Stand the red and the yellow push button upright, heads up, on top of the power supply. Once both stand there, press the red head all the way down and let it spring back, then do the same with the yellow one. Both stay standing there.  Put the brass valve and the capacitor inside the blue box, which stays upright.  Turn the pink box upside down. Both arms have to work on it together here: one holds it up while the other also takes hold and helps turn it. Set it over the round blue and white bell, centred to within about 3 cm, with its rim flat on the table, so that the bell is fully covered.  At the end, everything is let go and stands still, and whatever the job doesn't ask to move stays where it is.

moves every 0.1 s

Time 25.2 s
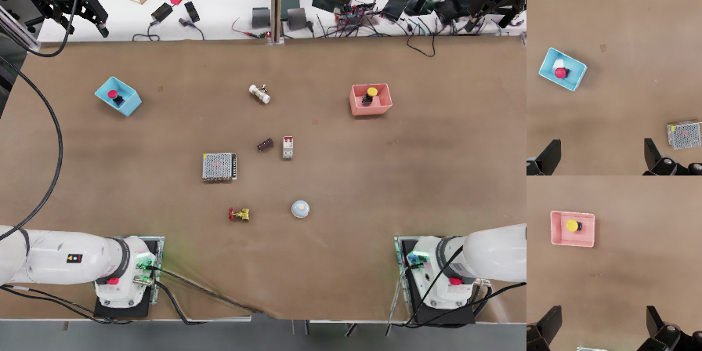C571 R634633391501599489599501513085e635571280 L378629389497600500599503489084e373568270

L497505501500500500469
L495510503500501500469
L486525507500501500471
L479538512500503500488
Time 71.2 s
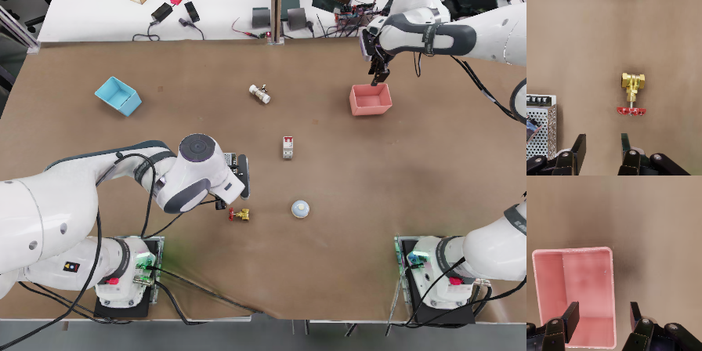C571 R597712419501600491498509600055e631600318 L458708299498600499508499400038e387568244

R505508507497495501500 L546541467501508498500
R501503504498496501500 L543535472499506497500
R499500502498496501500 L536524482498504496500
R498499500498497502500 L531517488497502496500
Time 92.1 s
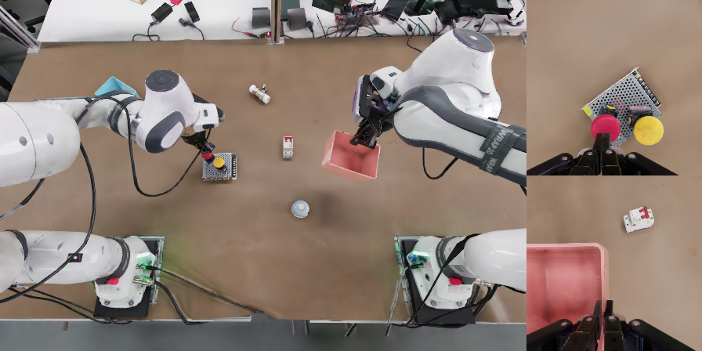C571 R556672331476597496523510597004e625569233 L439701339500600500583500444000e384567258

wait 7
L500503501
L501506501
L501511502
L501514502
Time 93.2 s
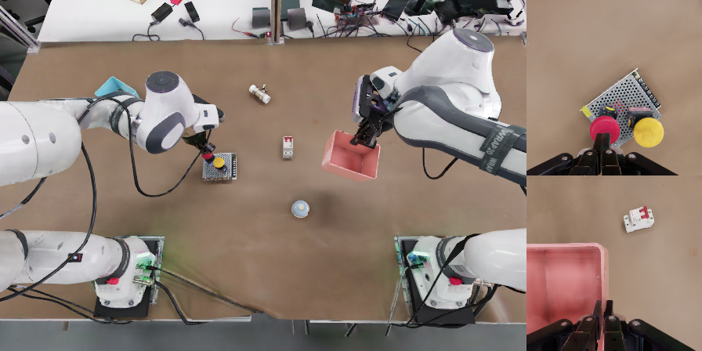C571 R556672331476597496523510597004e625569233 L439703339501600500583499444000e384567260

L501517503
L500517503
L499515504
L498513505
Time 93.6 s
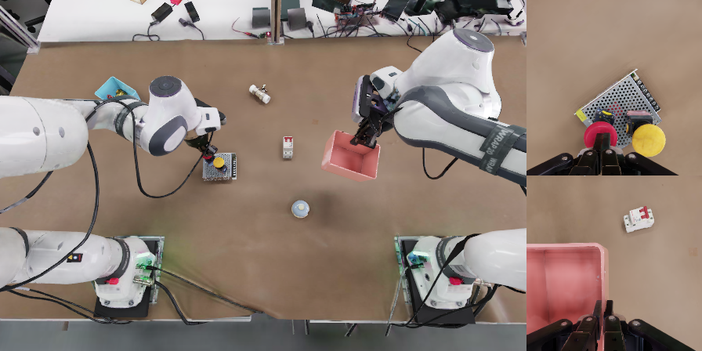C571 R556672331476597496523510597004e625569233 L440707339502600499583498445000e385568264

L496509503
L495507502
L495506502
L495506502
L495506502
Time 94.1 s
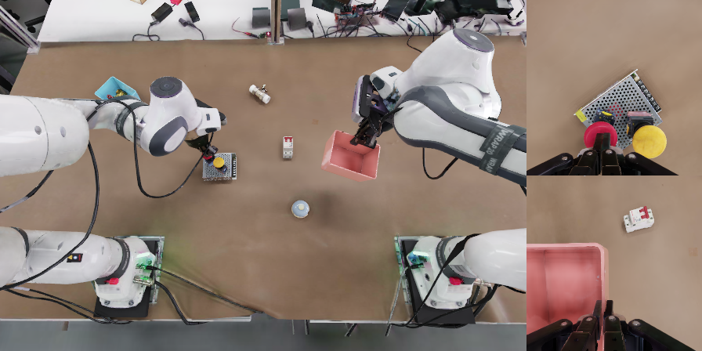C571 R556672331476597496523510597004e625569233 L440708339502600500583498445000e385568264

L495506502
L496506502
L496506501
L496506501
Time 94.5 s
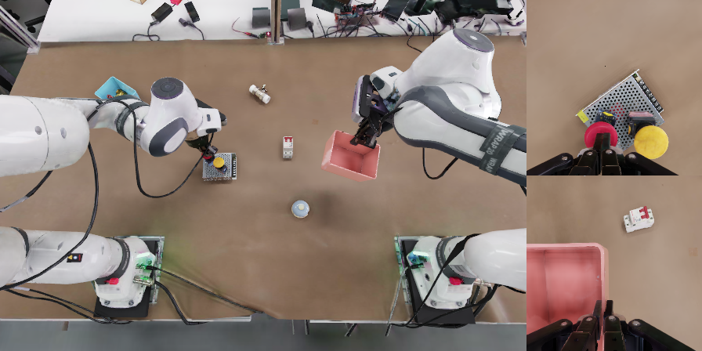C571 R556672331476597496523510597004e625569233 L440708339501600501583499444000e385568264

L496506501
L496506500
L496506500
L496506500
L496506500
L496506500
L496506500
L496500500
L496494500
L498484500
L499473499
L508472493
L517474486
L526482479
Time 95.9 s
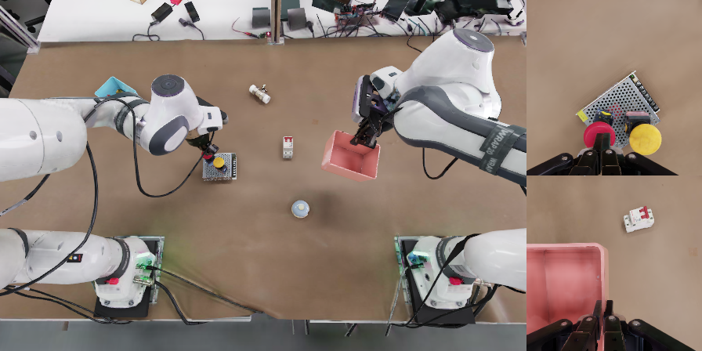C571 R556672331476597496523510597004e625569233 L442705338501600501583500444000e385567262

L531489475
L527491479
L521492485
L512492492
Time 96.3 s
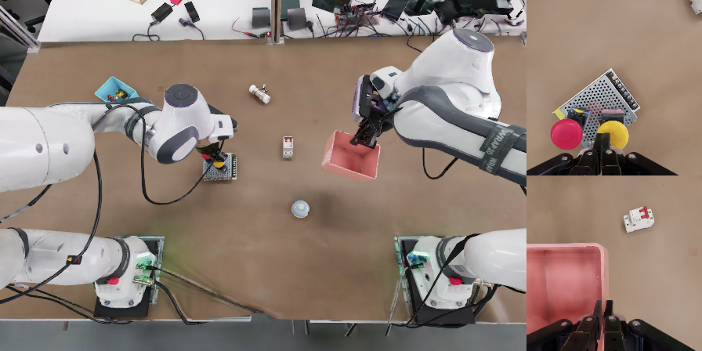C571 R556672331476597496523510597004e625569233 L449705332500600501582500443000e386567260

L507492497
L505492499
L505492499
L505492499
L505492499
L505492499
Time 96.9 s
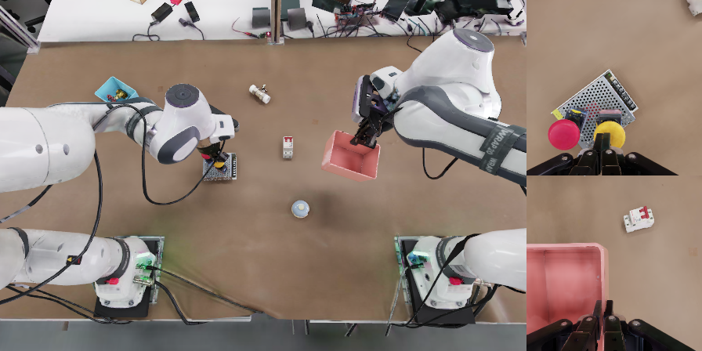C571 R556672331476597496523510597004e625569233 L449704332500600501583500444000e386567260

L504493498
L502495498
L500497498
L499499498
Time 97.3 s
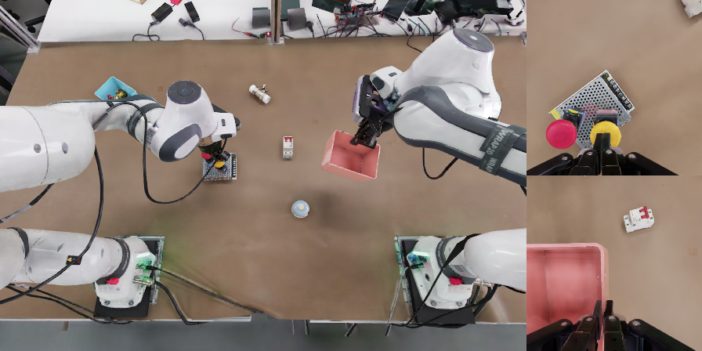C571 R556672331476597496523510597004e625569233 L451703332500600500583500444000e386567260

L498499499
L498499499
L498499500
L498499500
L498499500
L498499500
L498499500
L498500500
L498500499
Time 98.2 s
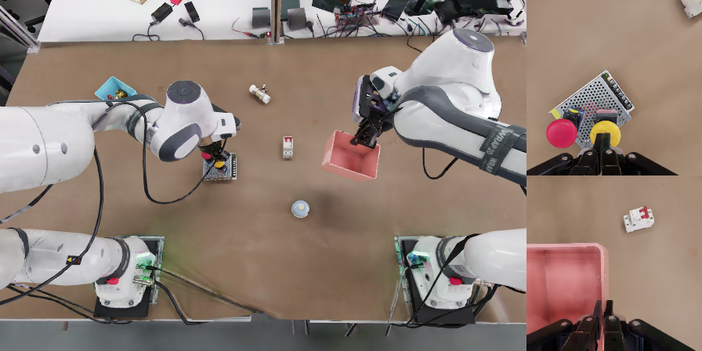C571 R556672331476597496523510597004e625569233 L451702332500600500583500444000e386567260

L498501499
L498501499
L498501499
hold
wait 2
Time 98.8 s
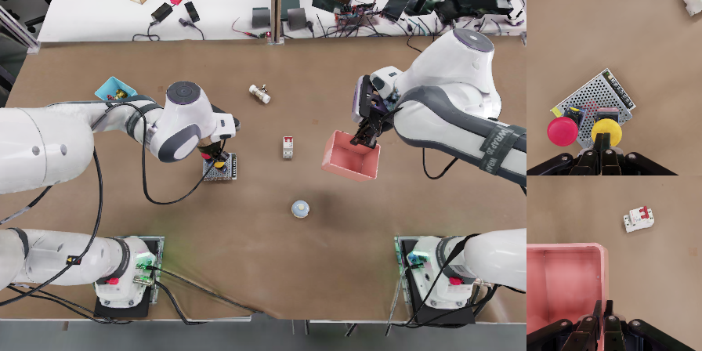C571 R556672331476597496523510597004e625569233 L450703332500600500583500444000e386567259

hold
L501504501
L501508500
L501513500
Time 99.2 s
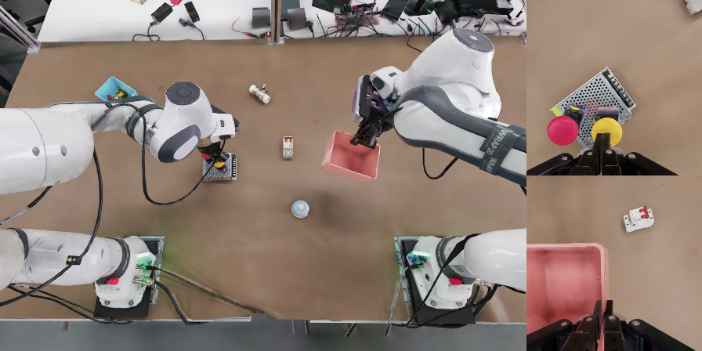C571 R556672331476597496523510597004e625569233 L450703331500600500583500444000e386567259

L502518500
L503519502
L504520503
L504517503
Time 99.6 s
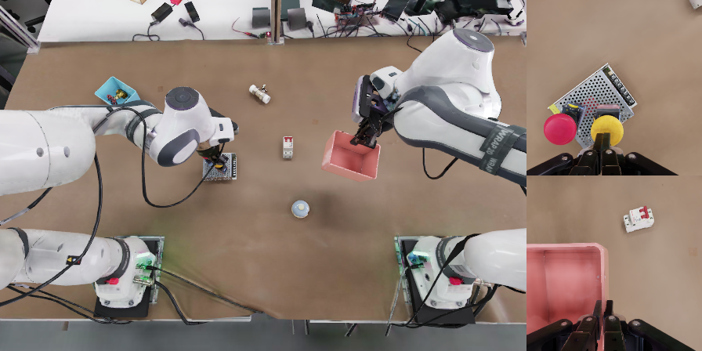C571 R556672331476597496523510597004e625569233 L449706330500600500583500444000e386567260

L504514502
L504512503
L504510504
L504510504
L504510504
L504510504
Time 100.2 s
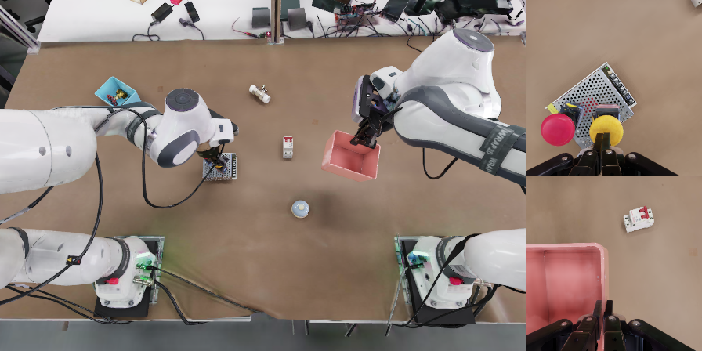C571 R556672331476597496523510597004e625569233 L449706330500600500583500444000e386567261

L504510504
L504510503
L503509502
L503508501
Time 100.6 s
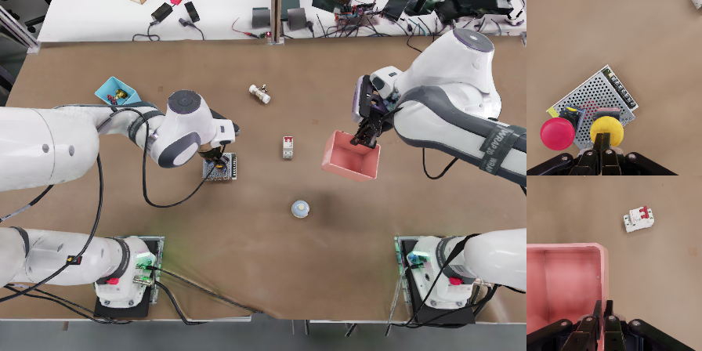C571 R556672331476597496523510597004e625569233 L449707331500600501583501444000e386568262

L502506501
L502506500
L502506500
L502506500
L502506500
L502506500
L502506500
L502506500
L502506500
L502506500
L502500500498499500540
L502495500498499500540
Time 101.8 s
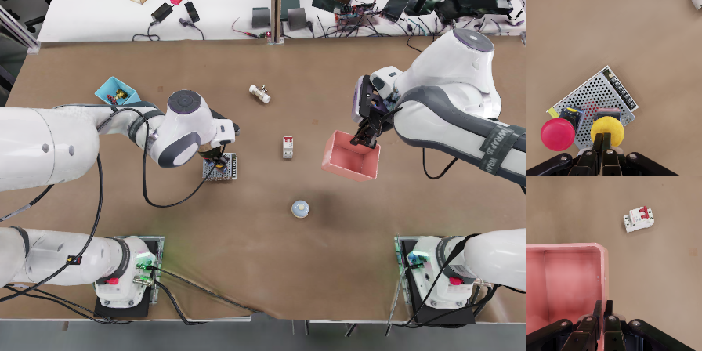C571 R556672331476597496523510597004e625569233 L449707331500600502583501444008e386568262

L502479500498499500540
L502465497497500500540
L510452496496499496540
L518441496495499492540
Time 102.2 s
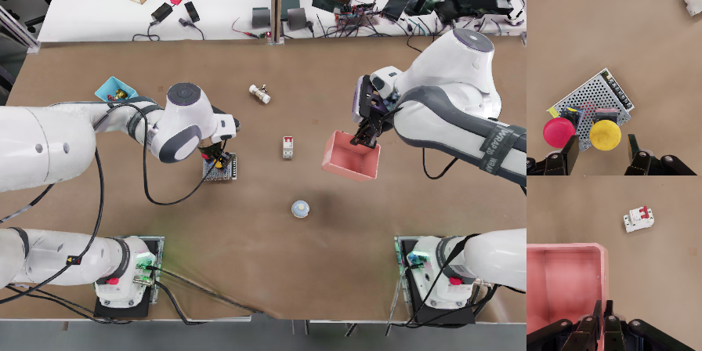C571 R556672331476597496523510597004e625569233 L451702331502600499584498446059e386567260

L537440496493497484532
L553442494490496477519
L569448492487496470506
L578454492485496466500
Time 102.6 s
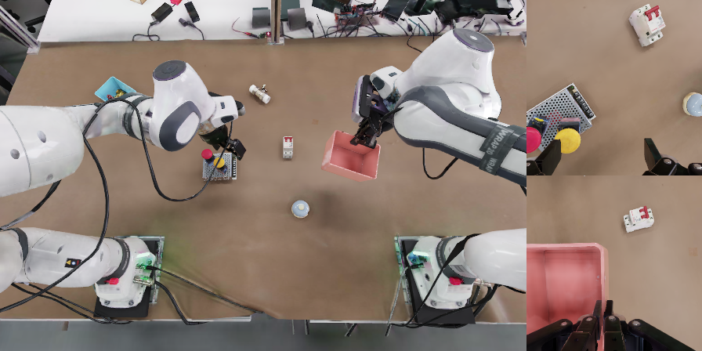C571 R556672331476597496523510597004e625569233 L466689331524597491584474453084e385567257

L584457493484495464500
L588459494483495463500
L592460496483496462500
L594460498483496461500
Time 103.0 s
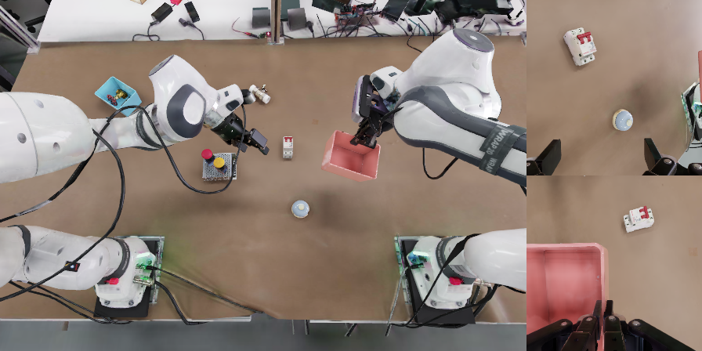C571 R556672331476597496523510597004e625569233 L490680328557580480573440467084e387568263

L594459500484495461500
L594458501484495460500
L589461500486495462500
L584463499488496464500
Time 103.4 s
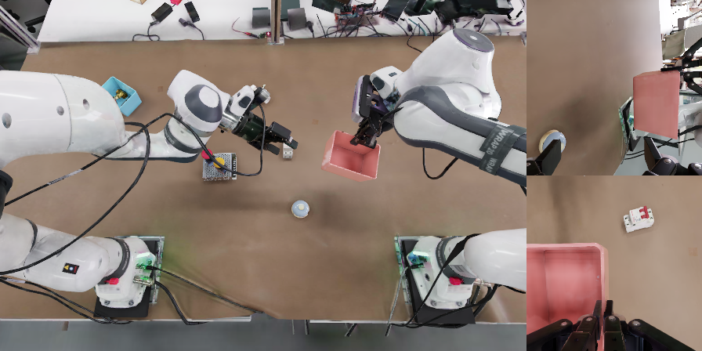C571 R556672331476597496523510597004e625569233 L513675326582552475550415484084e391572276

L572471498491496469500
L562476498493497472500
L548478501495497478500
L537477503497498482500
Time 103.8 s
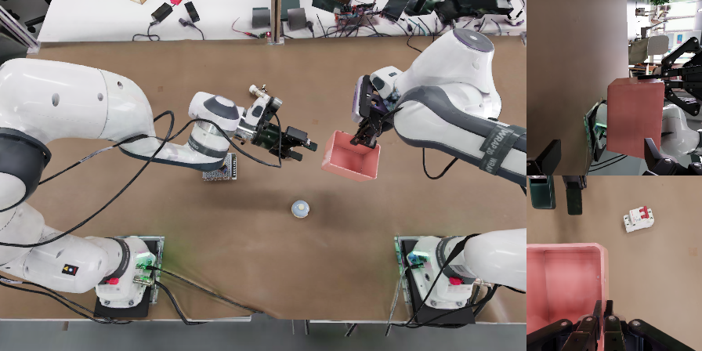C571 R556672331476597496523510597004e625569233 L528675323591533474532406495084e395578288

L526474506500498486500
L519471507502499489500
L515470507503499490500
L513469506503499491500
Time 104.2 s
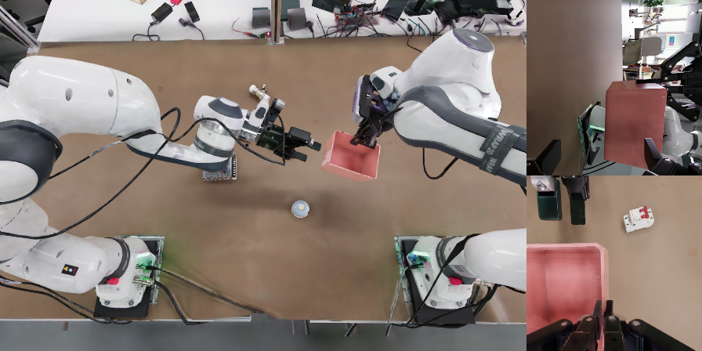C571 R556672331476597496523510597004e625569233 L530676324592529474529404496084e397580291

L513471505503499491500
L512471505503499491500
L509476504502499493500
L505484502502499496500
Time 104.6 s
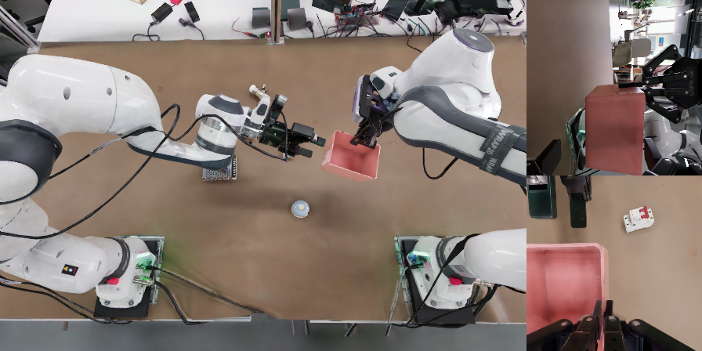C571 R556672331476597496523510597004e625569233 L533670325594523475523403495084e397580291

L501491501
L499496499
L498498499
L497499498
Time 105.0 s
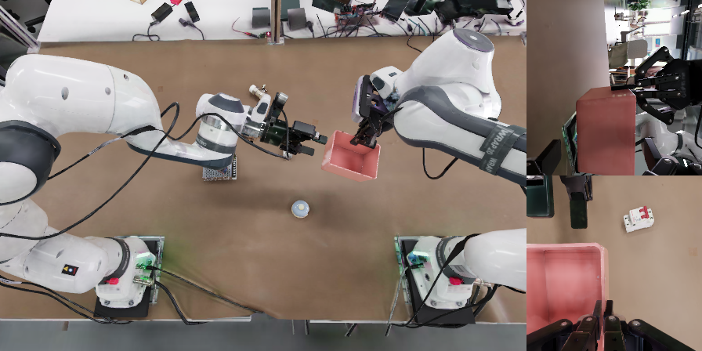C571 R556672331476597496523510597004e625569233 L534668326594522475521402494084e397580290

L497500498
L497502498
L497503498
L497503498
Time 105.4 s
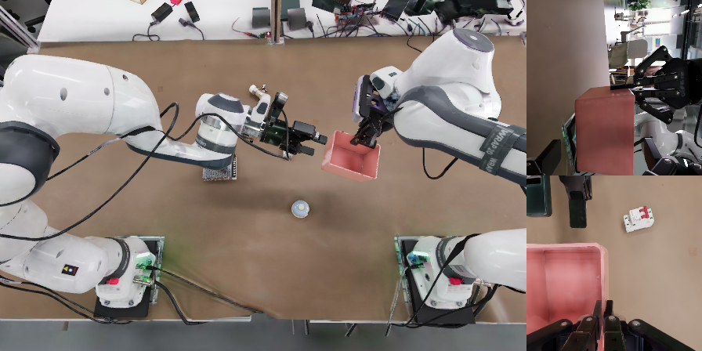C571 R556672331476597496523510597004e625569233 L534668325594522475521403494084e396580290

L498502499
hold
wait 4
R496499501
R492499502
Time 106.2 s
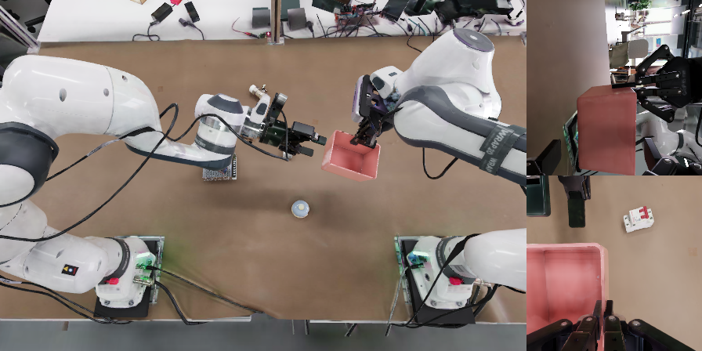C571 R556671332475597496524510597004e625569233 L533669325594523475522403494084e396579290

R487498503
R482498504
R478499504
R476499505
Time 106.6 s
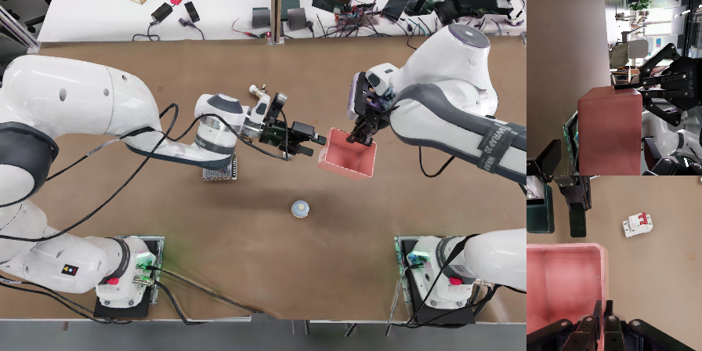C571 R553670332476597496524510597004e625569235 L533669325594523475522403494084e396579290

R478500505
R480500506
R486502505
R490502504
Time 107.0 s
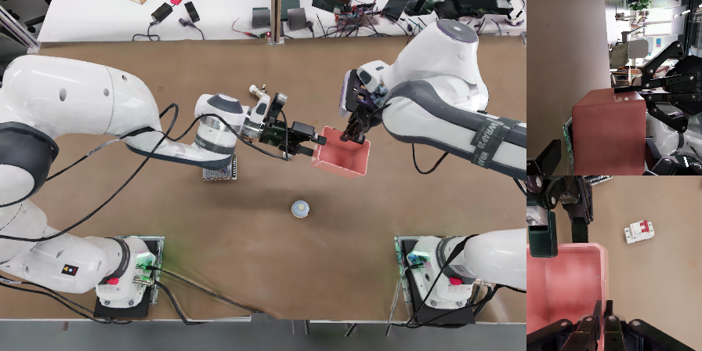C571 R548669333475597495524511597004e624568238 L533669325594523475522403494084e396579290

R494503503
R495503503
R496503502
R496503502
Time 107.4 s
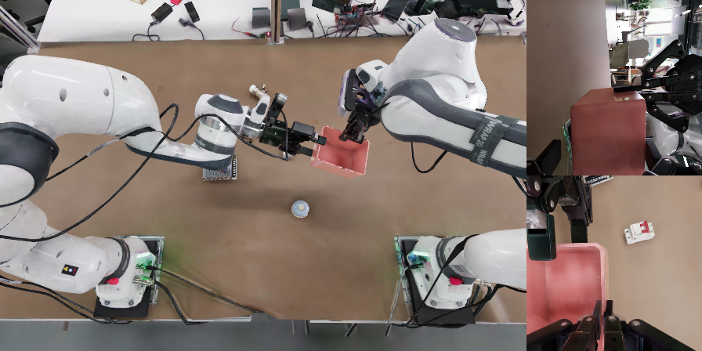C571 R548669333476597495523511597004e624568239 L533669325594523475522403494084e396579290

R496503502
R497502502
R498501502
hold
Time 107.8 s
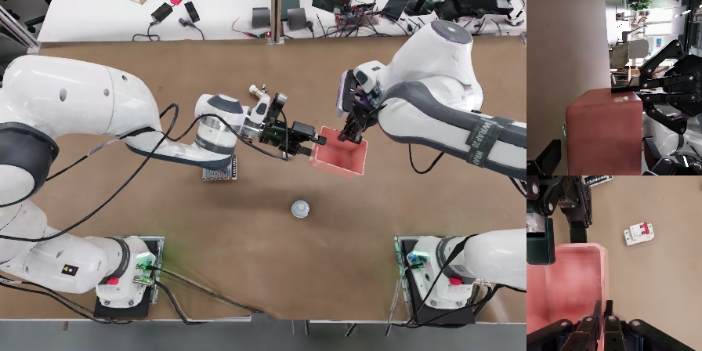C571 R547670334476597496523510597004e624568240 L533669325594523475522403494084e396579290

hold
hold
hold
hold
L500500500500500500460
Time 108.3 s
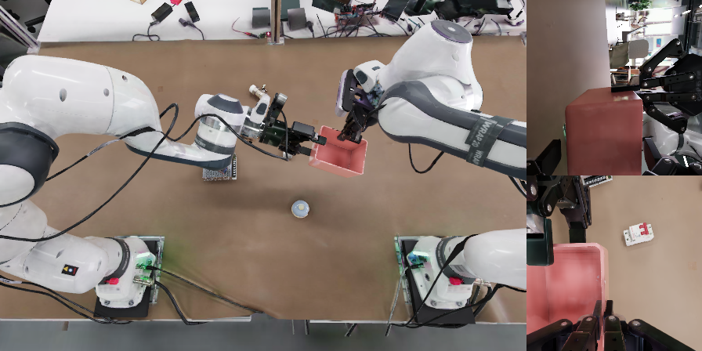C571 R547670334476597496523510597004e624568240 L533669325594523475522403494084e396579290

L500500500500500500460
L500500500500500500460
L500500500500500500460
L500500500500500500460
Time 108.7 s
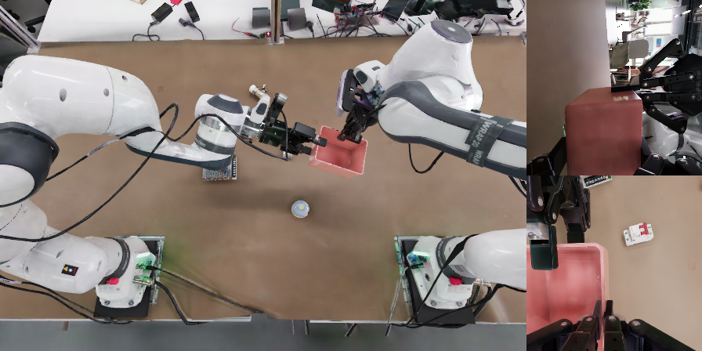C571 R547670334476597496523510597004e624568240 L533669325594523475522403494071e396579290

L500500500500500500460
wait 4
R500502500496499501497 L500500500496499501490
R500503501492498502497 L500500500492498502490
R499508501483496504497 L500500500483496504490
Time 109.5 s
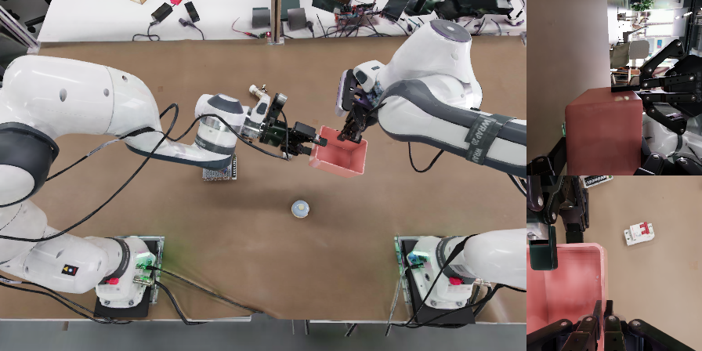C571 R547670334476597493523513596004e624568243 L533669325594523475523403498071e396579290

R498511502475494507497 L500500501476494506490
R495515502465491510497 L499500502467492509490
R493519503458490513497 L498500503461490510490
R491521502453489516497 L498501503456489512490
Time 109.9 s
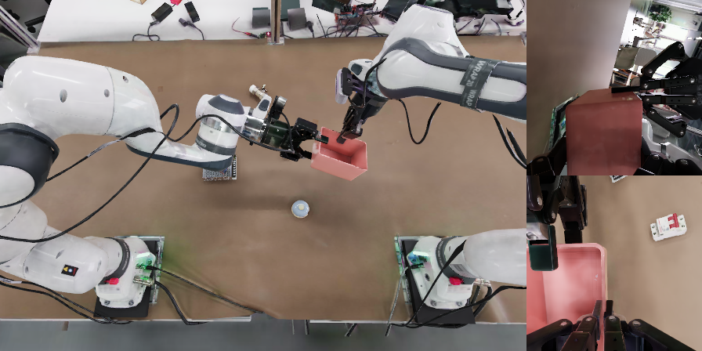C571 R547674333472588463516542589004e624569263 L534668324594523475530410530071e397579289

R490522500450488517497 L497502504453488512490
R489522497449488517497 L497502504453488512490
R489521495449488517497 L497501503453488512490
R489518493450489517497 L497501503454488512490
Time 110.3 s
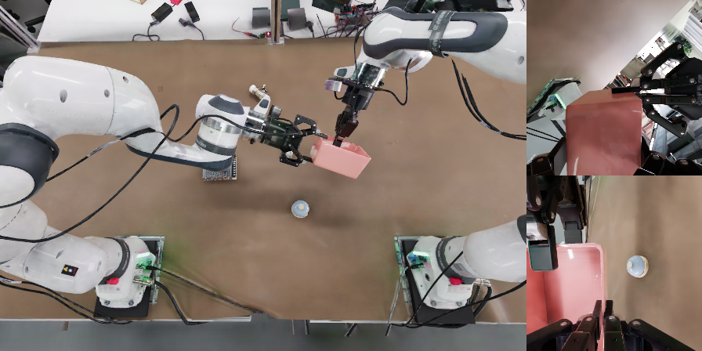C571 R545680331469555423499581559004e624582298 L534669324594524475535440572071e397579289

R489516491451490517497 L498500503454488511490
R490512492456491515497 L498499503459489509490
R491509493461492514497 L498498504463490508490
R492506495469494511497 L497497504470492506490
